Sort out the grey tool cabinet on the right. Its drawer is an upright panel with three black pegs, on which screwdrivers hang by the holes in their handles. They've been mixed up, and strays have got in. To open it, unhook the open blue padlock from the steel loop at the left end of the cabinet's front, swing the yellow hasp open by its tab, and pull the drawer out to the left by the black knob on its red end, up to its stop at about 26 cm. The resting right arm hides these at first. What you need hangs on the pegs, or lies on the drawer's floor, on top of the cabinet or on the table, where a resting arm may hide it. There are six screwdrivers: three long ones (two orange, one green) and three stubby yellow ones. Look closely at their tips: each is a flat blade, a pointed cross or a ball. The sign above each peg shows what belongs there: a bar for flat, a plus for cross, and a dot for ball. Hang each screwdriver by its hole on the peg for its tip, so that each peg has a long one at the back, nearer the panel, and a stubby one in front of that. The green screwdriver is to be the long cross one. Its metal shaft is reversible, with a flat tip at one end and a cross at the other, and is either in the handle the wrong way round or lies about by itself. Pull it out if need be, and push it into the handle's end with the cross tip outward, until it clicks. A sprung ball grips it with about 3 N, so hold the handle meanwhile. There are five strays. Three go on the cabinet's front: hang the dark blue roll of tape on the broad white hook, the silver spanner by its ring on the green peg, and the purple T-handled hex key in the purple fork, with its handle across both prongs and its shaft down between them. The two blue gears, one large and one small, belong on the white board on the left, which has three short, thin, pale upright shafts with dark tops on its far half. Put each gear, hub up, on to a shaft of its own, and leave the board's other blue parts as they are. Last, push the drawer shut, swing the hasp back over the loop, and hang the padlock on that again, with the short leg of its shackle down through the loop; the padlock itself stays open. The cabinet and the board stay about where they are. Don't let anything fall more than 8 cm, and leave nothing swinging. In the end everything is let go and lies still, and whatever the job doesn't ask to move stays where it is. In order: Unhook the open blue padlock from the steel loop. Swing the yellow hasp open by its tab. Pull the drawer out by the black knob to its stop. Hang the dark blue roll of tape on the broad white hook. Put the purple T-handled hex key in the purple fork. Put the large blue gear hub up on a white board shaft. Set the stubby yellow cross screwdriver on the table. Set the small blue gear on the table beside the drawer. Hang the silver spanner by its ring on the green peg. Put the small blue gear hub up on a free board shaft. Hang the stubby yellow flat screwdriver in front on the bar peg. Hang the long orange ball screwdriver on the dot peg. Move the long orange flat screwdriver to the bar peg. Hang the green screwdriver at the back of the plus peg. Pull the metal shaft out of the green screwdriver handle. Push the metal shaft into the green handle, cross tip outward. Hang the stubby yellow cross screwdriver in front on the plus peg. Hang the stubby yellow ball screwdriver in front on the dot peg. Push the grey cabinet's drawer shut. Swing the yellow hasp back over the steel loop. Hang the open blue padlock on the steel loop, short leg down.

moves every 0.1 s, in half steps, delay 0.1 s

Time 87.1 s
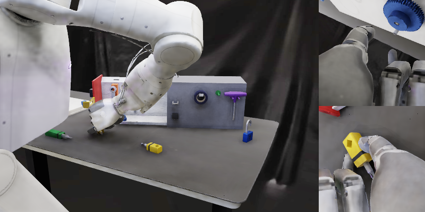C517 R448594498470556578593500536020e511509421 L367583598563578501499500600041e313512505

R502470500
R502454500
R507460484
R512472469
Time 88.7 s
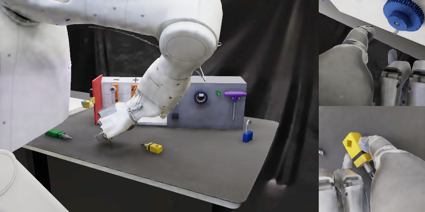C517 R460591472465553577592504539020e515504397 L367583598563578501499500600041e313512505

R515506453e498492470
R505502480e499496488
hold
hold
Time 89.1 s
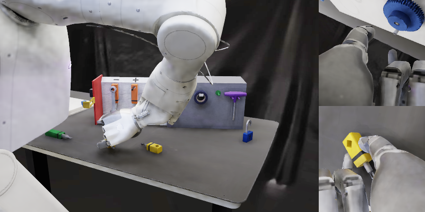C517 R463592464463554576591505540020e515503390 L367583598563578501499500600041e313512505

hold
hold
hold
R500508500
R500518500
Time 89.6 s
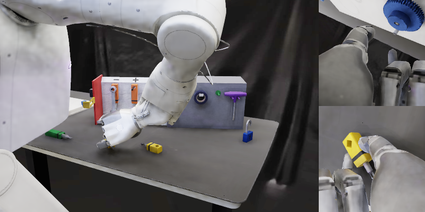C517 R463592464463554576591505540020e515503390 L367583598563578501499500600041e313512505

R500516500
R498510500
R498506500
hold
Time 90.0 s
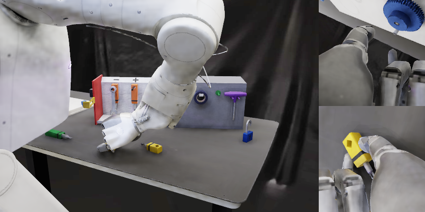C517 R463595464463554576591506540020e515504392 L367583598563578501499500600041e313512505

R500502500498500500518
R500502500498500500518
R500502498500498498513
hold
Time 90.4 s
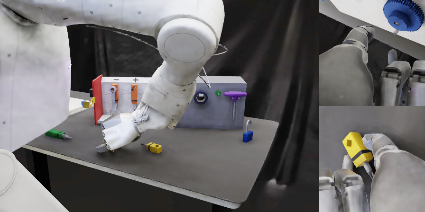C517 R463595464463554575591506541032e515504392 L367583598563578501499500600041e313512505

hold
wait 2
R500490500
R500480500
R502464500
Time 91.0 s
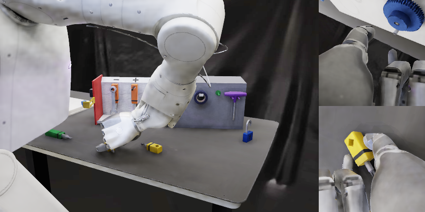C517 R463593464463554575591505541033e515503391 L367583598563578501499500600041e313512505

R502452500
R490458507500500500492
R477466513500500500492
R484482507
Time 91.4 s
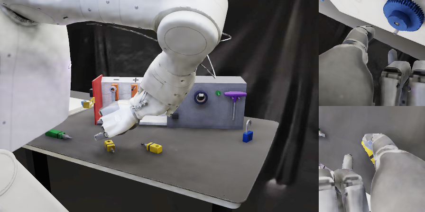C517 R461585465463554575591506541029e515500388 L367583598563578501499500600041e313512505

R496496502e503492508
R500500500e503492508
hold
hold
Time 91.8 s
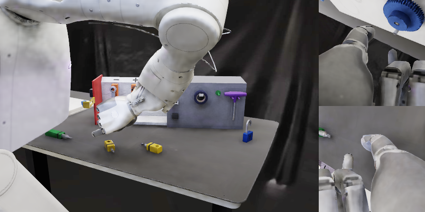C517 R460583465463554575591505541027e515499388 L367583598563578501499500600041e313512505

hold
R503504512500502498500e502504506
R513510545503506492500e500514524
R520514586507510488500e499528544
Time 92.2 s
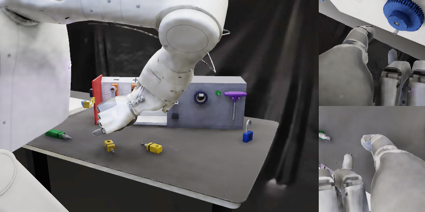C517 R461584470466555577592503539027e515502392 L367583598563578501499500600041e313512505

R522512618509516489500e496544558
R517510635507524490500e488556563
R509506637506528496500e480564563
R504504625502530502500e472566556
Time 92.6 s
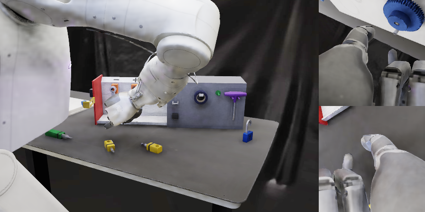C517 R466586498483552584597495523027e513512403 L367583598563578501499500600041e313512505

R501506602498528506500e469562544
R499506572497522508500e472550532
R499504540498514506500e483528517
R499502514498506502500e493510508
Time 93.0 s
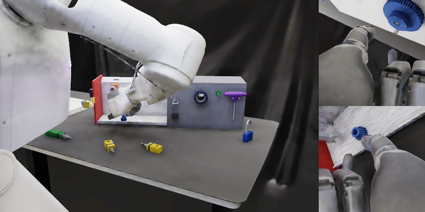C517 R466587514495552585600499507027e508521410 L367583598563578501499500600041e313512505

hold
hold
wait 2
R501508508
R503514518
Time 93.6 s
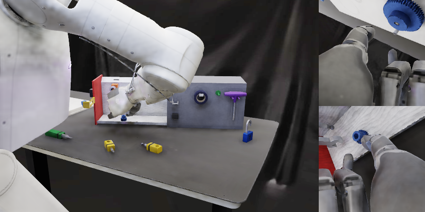C517 R466588516496553585600500505027e507523412 L367583598563578501499500600041e313512505

R501516522
R499516522
R497510514
R497506508
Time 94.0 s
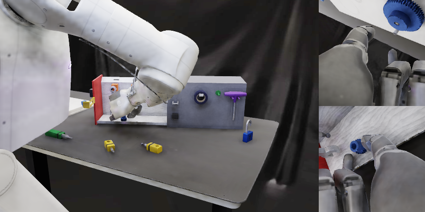C517 R466591520496553585600500505027e505525415 L367583598563578501499500600041e313512505

R499506508
R500504506
R500504504
R500504502500498500474
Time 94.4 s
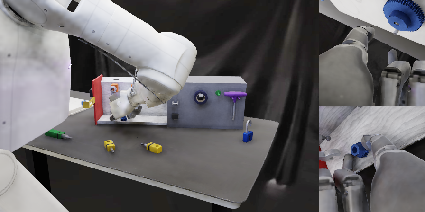C517 R466592521496553585600500505027e504525417 L367583598563578501499500600041e313512505

R500502500500498500474
R500502498500500498492
R500502498500500498492
R500502498498500500492
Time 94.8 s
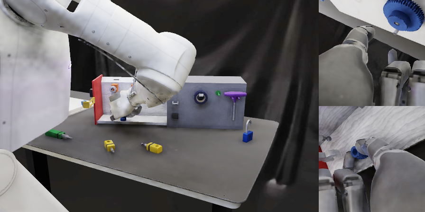C517 R466592521496552585600500505011e504525417 L367583598563578501499500600041e313512505

R500494498
R500488498
R501488492
R501490488e513484491
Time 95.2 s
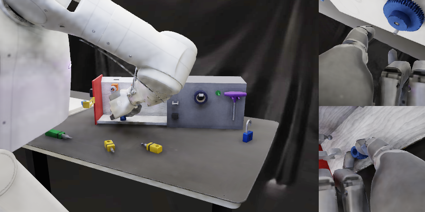C517 R466590520495553584600500506011e505524416 L367583598563578501499500600041e313512505

R501490486e513484491
R499490488
R499492488
R501494490
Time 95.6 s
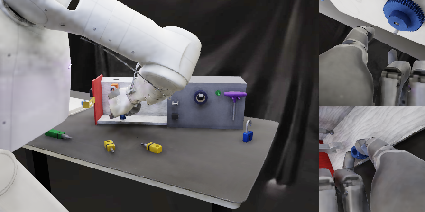C517 R466588517495553584600500506011e507522414 L367583598563578501499500600041e313512505

R501496490
R498496494
R505488482
R512478469
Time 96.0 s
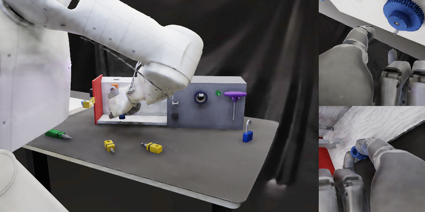C517 R466587515495553584600500506011e508521412 L367583598563578501499500600042e313512505

R509486481
R502496496
hold
hold
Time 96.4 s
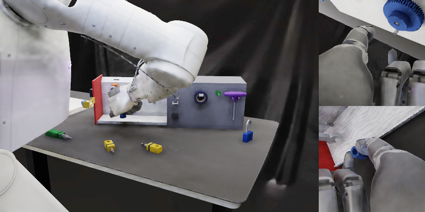C517 R467585512495553584600500505011e510519405 L367583598563578501499500600042e313512505

hold
R510510477502508500492e504498474
R531530420502522502492e507492420
R544538379500528502492e507478388
R533526398500522500492e506472412
R511508457500508498492e502486464
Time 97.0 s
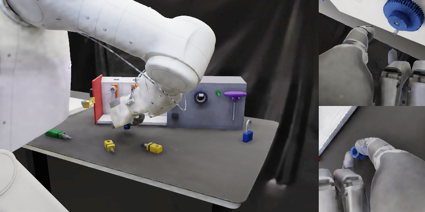C517 R474591493509552585599501489011e511517393 L367583598563578501499500600042e313512505

R503500492
hold
hold
hold
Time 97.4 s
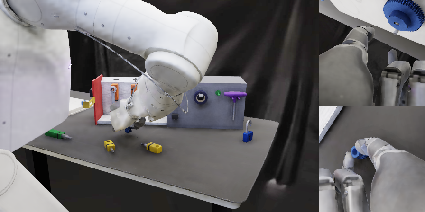C517 R474591492510552585599500488011e511516390 L367583598563578501499500600042e313512505

R500508500
R500516502502500502492
R498510502
R498506500
R498508500
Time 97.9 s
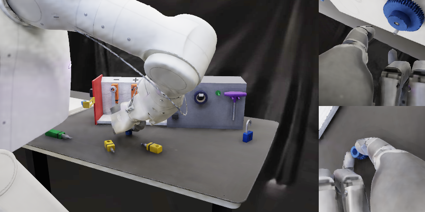C517 R475593492510552585599501488011e510517390 L367583598563578501499500600042e313512505

R498506500
hold
R498500500500500500519
R498500500500500500519
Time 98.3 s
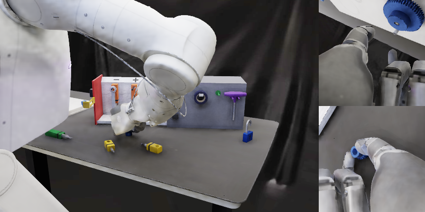C517 R474594492509552585599501488012e510517391 L367583598563578501499500600042e313512505

R500500500500500500513
hold
hold
hold
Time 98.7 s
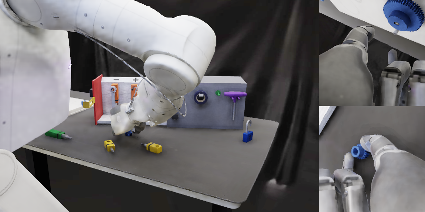C517 R474594492509552585599501488024e510517390 L367583598563578501499500600042e313512505

hold
R500490500
R500480500
R502464500
R502452500
R502472500
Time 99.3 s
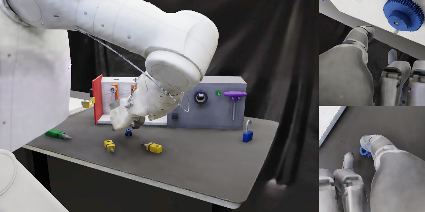C517 R474589492509552585599501488024e511515389 L367583598563578501499500600042e313512505

R502494500
hold
hold
R482496533508500495500e499514522
R435482602527496486500e489544575
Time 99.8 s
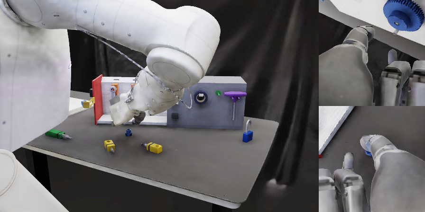C517 R473586494511550586599499488024e511515393 L367583598563578501499500600042e313512505

R392458647543490481500e480556615
R400452618537490484500e480538599
R453474549516496493500e489512543
R493496508
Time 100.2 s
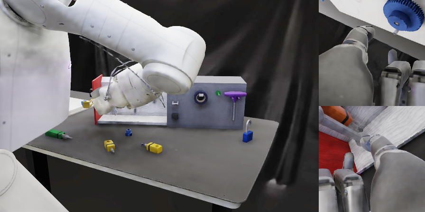C517 R456579516510527596599491492024e508522407 L367583598563578501499500600042e313512505

hold
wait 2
R503500518e497504514
R505500548500500502500e490510535
R500498554e487512541
